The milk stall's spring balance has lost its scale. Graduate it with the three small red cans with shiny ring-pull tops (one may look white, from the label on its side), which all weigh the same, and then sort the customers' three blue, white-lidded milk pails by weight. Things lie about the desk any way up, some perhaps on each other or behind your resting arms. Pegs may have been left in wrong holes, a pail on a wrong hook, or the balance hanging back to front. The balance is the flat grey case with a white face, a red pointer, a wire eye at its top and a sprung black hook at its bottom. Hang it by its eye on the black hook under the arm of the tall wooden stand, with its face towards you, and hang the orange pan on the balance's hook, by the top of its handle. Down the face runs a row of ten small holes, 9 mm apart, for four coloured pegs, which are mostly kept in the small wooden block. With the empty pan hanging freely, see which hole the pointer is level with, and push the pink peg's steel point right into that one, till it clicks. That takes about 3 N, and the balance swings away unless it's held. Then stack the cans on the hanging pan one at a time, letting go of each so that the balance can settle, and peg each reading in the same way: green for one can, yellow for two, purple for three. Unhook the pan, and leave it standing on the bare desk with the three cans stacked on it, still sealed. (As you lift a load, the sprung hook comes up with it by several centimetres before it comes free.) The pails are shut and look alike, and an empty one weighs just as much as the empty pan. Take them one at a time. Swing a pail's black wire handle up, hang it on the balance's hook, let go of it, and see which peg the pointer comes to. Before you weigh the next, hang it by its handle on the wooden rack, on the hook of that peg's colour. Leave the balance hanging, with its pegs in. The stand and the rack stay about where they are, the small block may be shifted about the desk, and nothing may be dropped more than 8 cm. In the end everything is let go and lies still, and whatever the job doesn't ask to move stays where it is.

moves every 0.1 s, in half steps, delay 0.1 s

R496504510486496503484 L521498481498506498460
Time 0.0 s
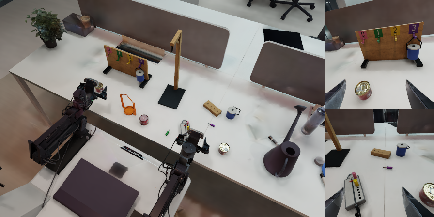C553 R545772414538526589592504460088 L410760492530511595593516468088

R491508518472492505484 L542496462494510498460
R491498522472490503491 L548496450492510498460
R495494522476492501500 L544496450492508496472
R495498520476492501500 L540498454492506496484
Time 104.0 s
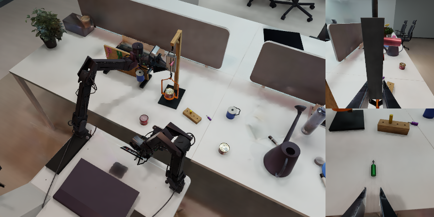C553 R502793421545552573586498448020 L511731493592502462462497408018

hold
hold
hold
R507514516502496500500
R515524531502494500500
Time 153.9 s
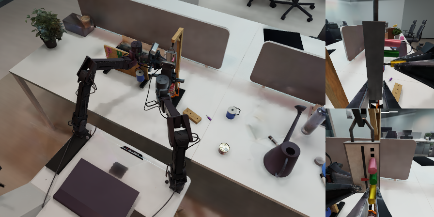C553 R514725489529501596596498471010 L511729499596501471471499404018

R522512507 L482500399500552498490
R520512507 L482500399500552498490
R520512505 L482500401500552498490
R516512505 L486502413500546500490
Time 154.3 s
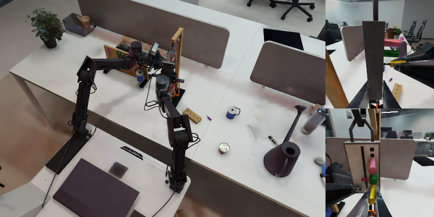C553 R514725489529501596596498471010 L511729499596501472472499404018

R514510505 L487504425500540500490
R512510503 L489506431500536502490
R512510505 L489506431500536502490
R512510503 L491508438500534502490
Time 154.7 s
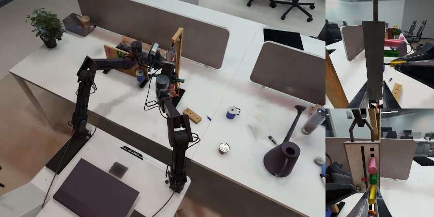C553 R514725489529501596596498471010 L511729499596501471471499404018

R510510502498502500490 L490508444498530500490
R508510502 L490508450498528502490
R506510502 L492508456498524502490
R506508502 L494510460498522502490
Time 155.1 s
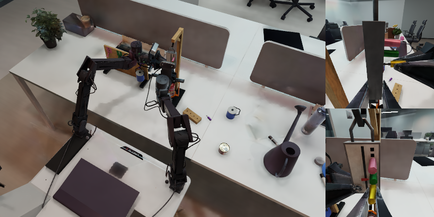C553 R514725489529501596596498471010 L511729499596501471471499404018

R506508502 L494510462498520502490
R506510502 L494510462498520502490
R506510502 L494510462498520502490
R506508502 L494510462498520502490
R506508502 L494510462498520502490
R506508502 L494510462498522502490
R506508502 L494510462498520502490
R506508502 L494510462498520502490
R506508502 L494510462498520502490
R506510502 L494510462496522502490
R506508502 L494510462496520502490
R506508502 L494510462498520502490
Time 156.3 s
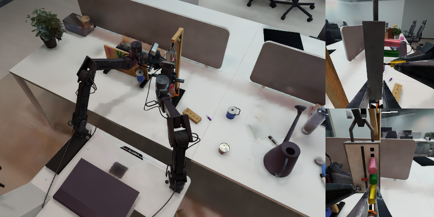C553 R514725489529501596596498471010 L511729499596501471471499404018

R506510502 L494510462498522502490
R506508502 L494510462498522504490
R506508502 L494510462498522504490
R506510502 L494510462498520502490
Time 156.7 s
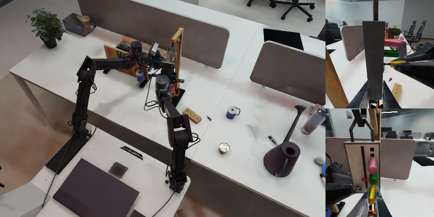C553 R514725489529501596596498471010 L511729499596501471471499404018

R506510502 L496510462498520502490
R508508502 L496510462498520502490
R508508502 L496510462498520502490
R506510502 L496510462498520502490
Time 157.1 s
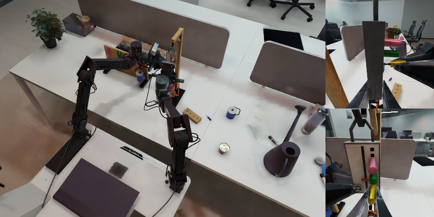C553 R514725489529501596596498471010 L511729499596501471471499404018

R502510494 L496510462498520502490
R501510488498508500490 L496510462498520502490
R497510482498510500490 L496510464498520502490
R497508482498512500490 L497508468498516502490
R497508480498510500490 L499508474498512502490
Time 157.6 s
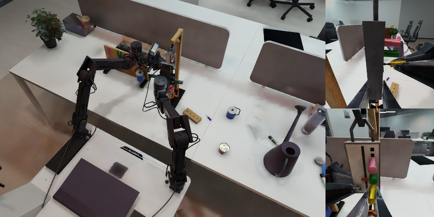C553 R513725487533502595595498467010 L510729497594501467467498406018

R495506480498510500490 L501506482500508500490
R491502476 L501504488
R489500474 L500502496
R491498482 L502500504
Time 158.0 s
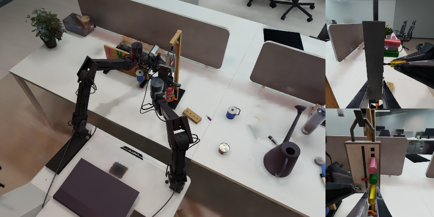C553 R512726483538503593593498462010 L510730492592501460460496408018

R493498484 L503498512504494498490
R495498482 L503498516504492498490
R497498484 L505498518504490498490
R500500494 L505498522502488498490
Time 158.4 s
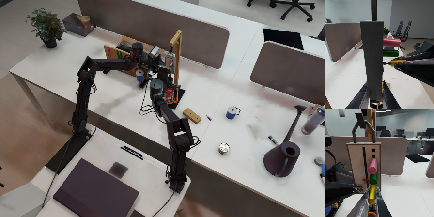C553 R511725481537502593593498463010 L510730491591501458458496410018

R504502502 L505498520502488500490
R504502502 L503498518502490500490
R504502504 L501498512500494500490
R504502508 L500498508
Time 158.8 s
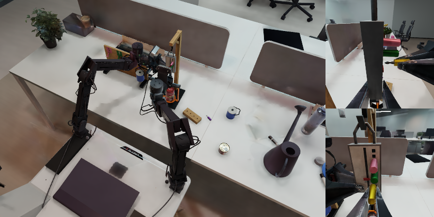C553 R512725482537502593593498463010 L510730492592501461461497408018

R502502506 L500498506
R500504500 L500498506
R498504496 L500498506
R498504496 L500500506
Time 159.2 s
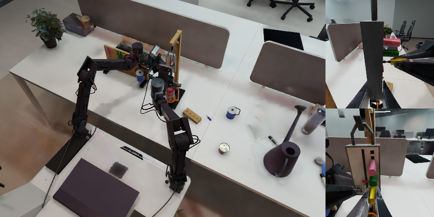C553 R512725483537502593593498463010 L510730493592501461461497408018

R498504496 L500500504
R498504496 L500498504
R500504496 L500498504
R500504498
hold
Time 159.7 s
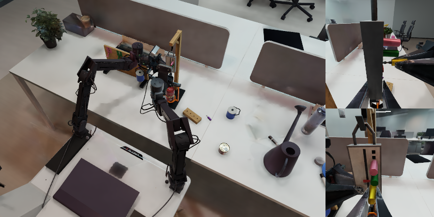C553 R512725483537502593593498463010 L510730493592501461461497408018

hold
hold
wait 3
R499500488
R495500480
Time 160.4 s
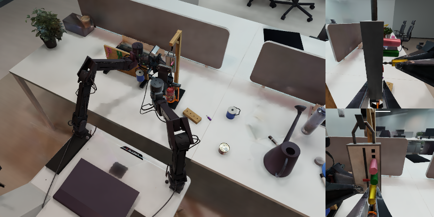C553 R512726482537503593593498463010 L510730493592501461461497408018

R497494482
R502492496
R504494504
R506494510
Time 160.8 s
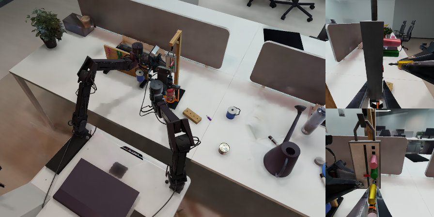C553 R511726480537503593593498463010 L510730493592501461461497408018

R507494514
R507496514
R503496514
R501496514
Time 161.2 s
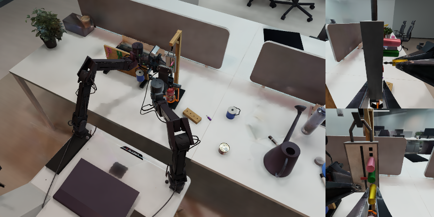C553 R513726482539503592592498461010 L511730493592501461461497408018

R501496514
R502496510
R500496506
R498496504 L498502496
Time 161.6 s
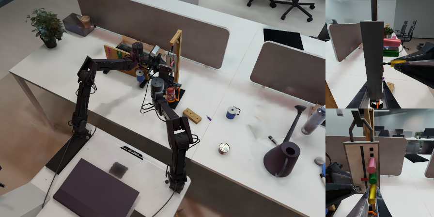C553 R513726483539503592592498461010 L511730493593501462462497407018

R498496504 L498502496
R498496504
R498496504
R498496504 L498502496
R498498502 L498502496
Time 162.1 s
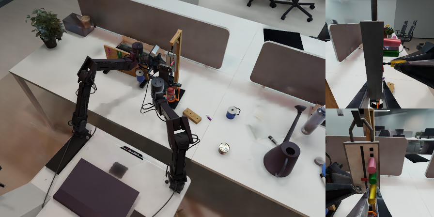C553 R513726484538503592592498462010 L511730493593501462463497407018

L498502496
L498502496
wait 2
R495496488
R491494480
R493496478
